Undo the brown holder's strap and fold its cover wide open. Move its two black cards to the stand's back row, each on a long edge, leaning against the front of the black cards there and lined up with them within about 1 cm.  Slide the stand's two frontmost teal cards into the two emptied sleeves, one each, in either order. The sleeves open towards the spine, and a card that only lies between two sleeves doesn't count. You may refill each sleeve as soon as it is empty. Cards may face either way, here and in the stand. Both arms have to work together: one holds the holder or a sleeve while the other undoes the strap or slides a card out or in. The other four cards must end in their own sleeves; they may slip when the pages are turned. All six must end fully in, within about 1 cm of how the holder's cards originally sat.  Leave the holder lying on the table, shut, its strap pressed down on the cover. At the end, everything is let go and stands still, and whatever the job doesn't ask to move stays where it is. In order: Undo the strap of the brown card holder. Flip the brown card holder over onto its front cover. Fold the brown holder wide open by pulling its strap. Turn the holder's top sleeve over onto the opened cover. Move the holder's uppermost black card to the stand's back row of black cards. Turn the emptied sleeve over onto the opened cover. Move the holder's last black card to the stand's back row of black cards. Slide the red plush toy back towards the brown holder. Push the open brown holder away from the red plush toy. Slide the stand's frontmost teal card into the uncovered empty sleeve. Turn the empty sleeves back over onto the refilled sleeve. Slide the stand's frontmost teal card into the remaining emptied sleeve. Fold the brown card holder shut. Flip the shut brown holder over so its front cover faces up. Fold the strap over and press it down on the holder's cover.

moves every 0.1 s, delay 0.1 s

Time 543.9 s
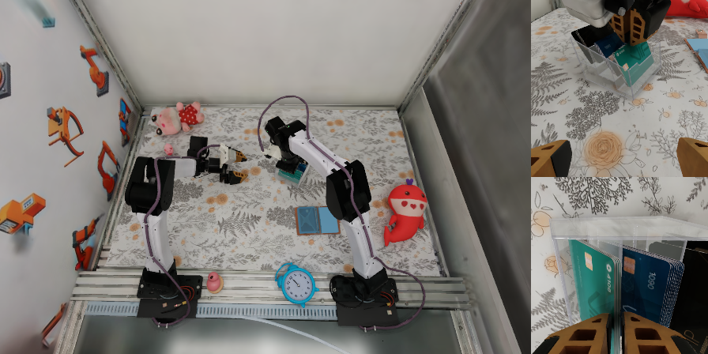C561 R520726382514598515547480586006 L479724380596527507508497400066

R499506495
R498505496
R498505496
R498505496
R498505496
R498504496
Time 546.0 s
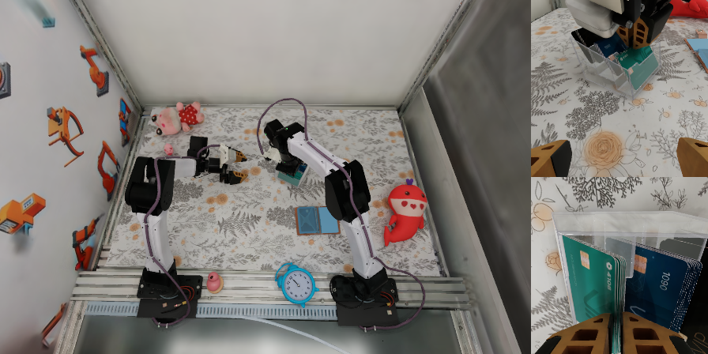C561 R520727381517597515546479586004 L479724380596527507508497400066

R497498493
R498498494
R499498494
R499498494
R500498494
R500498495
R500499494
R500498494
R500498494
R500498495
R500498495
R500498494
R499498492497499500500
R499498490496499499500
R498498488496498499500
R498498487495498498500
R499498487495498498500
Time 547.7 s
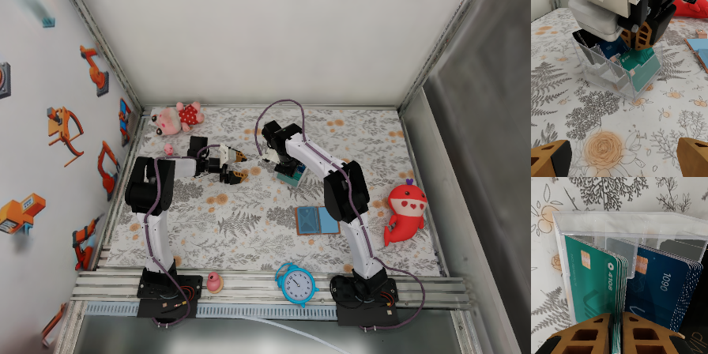C561 R518727380518597515544478587004 L479724380596527507508497400066

R500498489496499499500
R501498491496499499500
R501499491496499499500
R501499491496499499500
R501498491496499499500
R501498491496499499500
R501498491496499499500
R501498492496499499500
R501499492496499499500
R501498492497499500500
R501498493497500500500
R501498493497500500500
R501498493497500500500
R501498493497499500500
R501498493497500500500
R501499493497500500500
R501498493497500500500
R501498493497500500500
R501498493497500500500
R500499497499500500514
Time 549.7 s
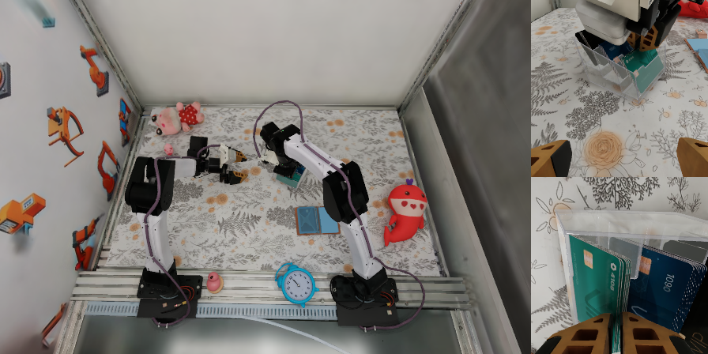C561 R518727378519597514543479588004 L479724380596527507508497400066

R500500500500500500508
R500500502
R501497508503502500504
R500495511504504501505
R502496512504506502507
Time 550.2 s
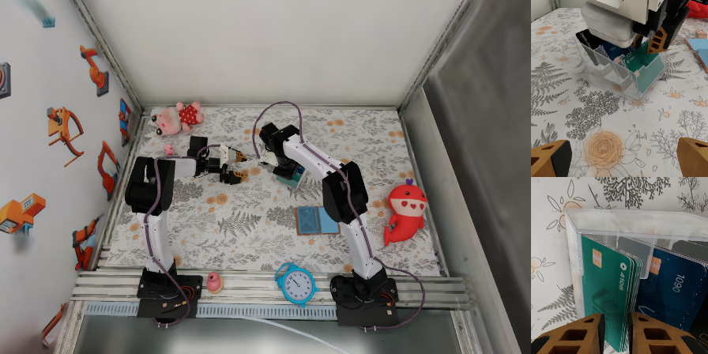C561 R517727377518598512543481588018 L479724380596527507508497400066

R503497514505507502500
R503497514505506501500
R502497514505505501500
R502496514505503501500
R503496515505503501500
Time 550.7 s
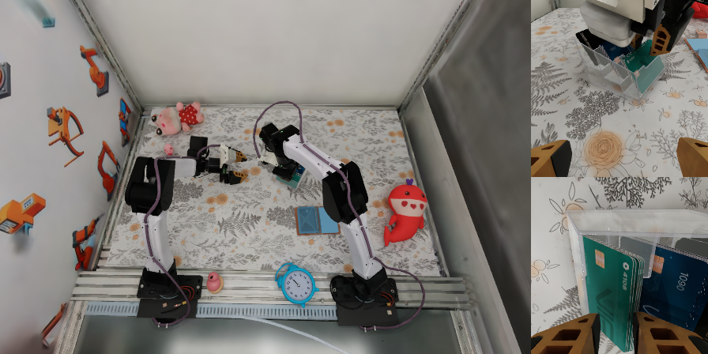C561 R517727376517598511547482586021 L479724380596527507508497400066

R503496515505503501500
R502497514505502501500
R502496514505502500500
R502496514505502500500
R502496515505502501500
R503496515505502501500
R503496515505502500500
R502496514505502500500
R502496514505502501500
R503497515505502501500
R502495516505502501500
R501494516505502501500
R501494516505502501500
R501494516505502501500
R501494516506502501500
R501494516506502501500
R501495514505502501500
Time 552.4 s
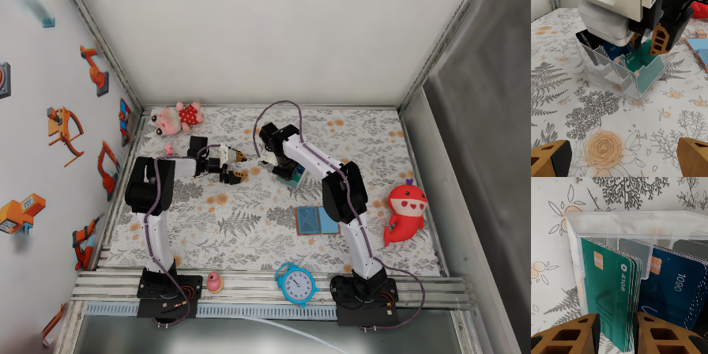C561 R517727377517598512547481586021 L479724380596527507508497400066

R501495514505502501500
R501495514505502501500
R501495514505502501500
R501496513505502501500
R502496512504502500500
R503497511504502500500
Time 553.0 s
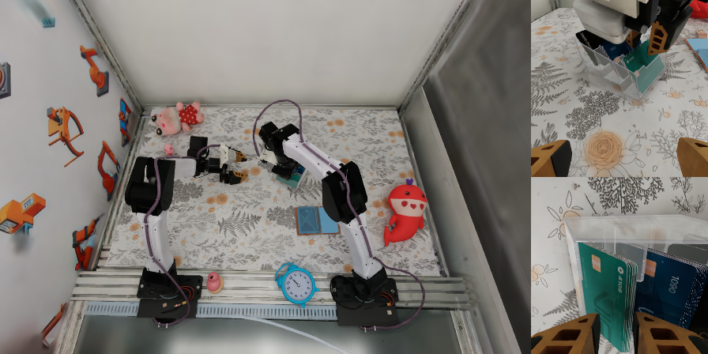C561 R516727378517598512547481586021 L479724380596527507508497400066

R503497511504501500500
R504497510504501500500
R503497510504501500500
R503497510504501500500
R503497510504501500500
R504497510504501500500
R503497510504501500500
R503497509504501500500
R502497509504501500500
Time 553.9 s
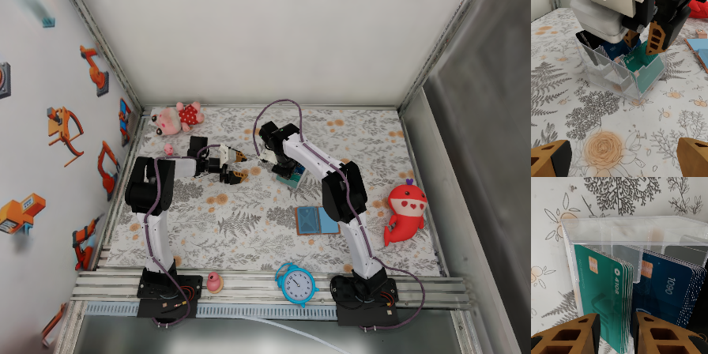C561 R516727378517598513548481586021 L479724380596527507508497400066

R502497509504501500500
R502497509504501500500
R502497509504501500500
R502497509504501500500
R502497508503501500500
R502497507
R501498505
R500498503
R500499503
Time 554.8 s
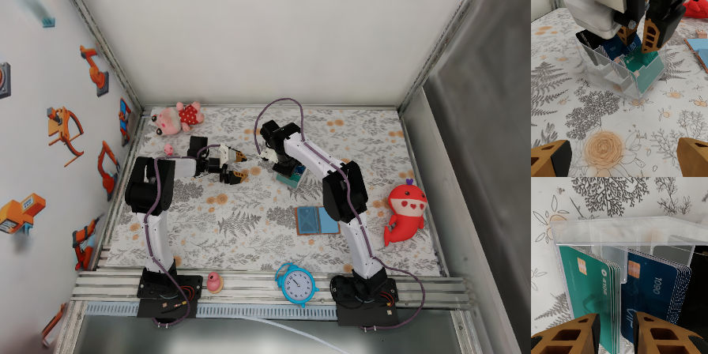C561 R517726380517597515549479585021 L479724380596527507508497400066

R500499503
R500499503
R500499502
R500499502
R500499502
R500499502
R500499502
hold
R500499502
R501501503
R502505503500500499500
R502505503
R501505502
R500503501
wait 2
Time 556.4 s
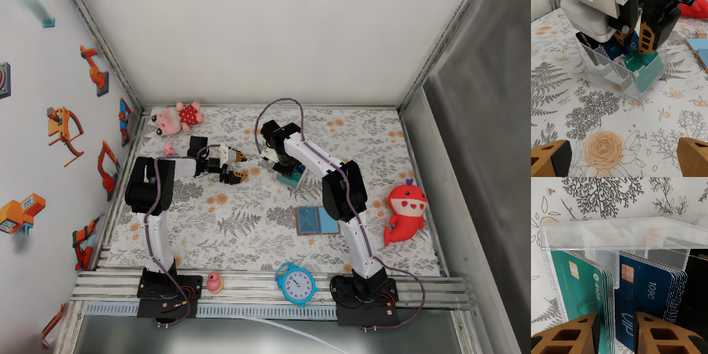C561 R518727381517597515549479585021 L479724380596527507508497400066

hold
R500502500
R500502500
R500502500
R500502500
R500502500
R500502499
R500502499
R500502499
R500502499
R500502499
R501502499
R500502499
R501502499
R501502499
R500501500500500500495
R500499501500500500495
R500498502501500500495
R499497504501500501495
R499496505502500501495
R499494506502500501495
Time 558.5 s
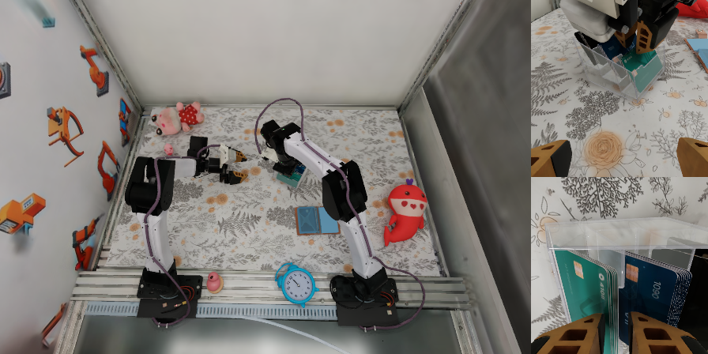C561 R518727381517597515549478584013 L479724380596527507508497400066

R499494506502501501495
R499493507502501501495
R500495505502501501495
R500497502
hold
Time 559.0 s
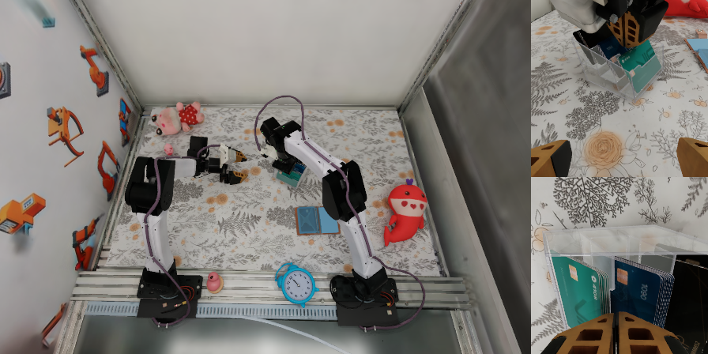C561 R517725383516597517550477584000 L479724380596527507508497400066

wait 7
R495499492495499504514
R491499486491498507514
R489499484490497508510
R490499480488497509500
R492499479487497508500
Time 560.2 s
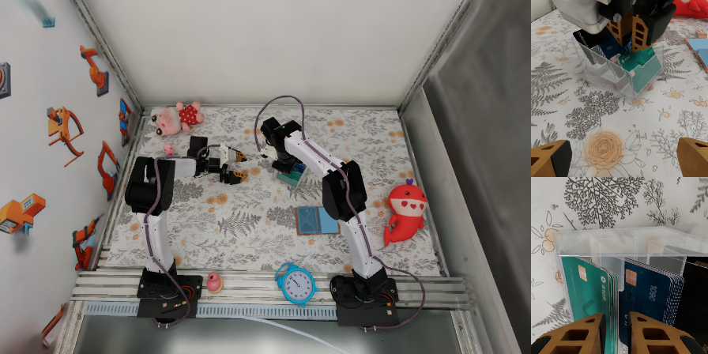C561 R516726381512598513550482585013 L479724380596527507508497400066

R494499481488497507500
R499498486490497506500
R501497492493497505500
R501497494494498504500
R502497496496498502500
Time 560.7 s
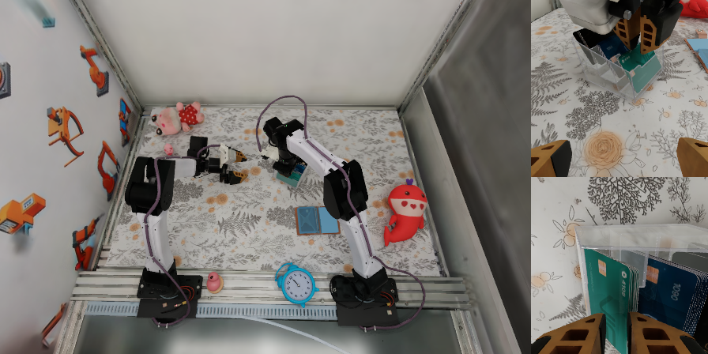C561 R516727379508599507551490585013 L479724380596527507508497400066

R501497497497498502500
R501498499498498501500
R500498498498498501500
R499498498498498502500
R498498497497497502500
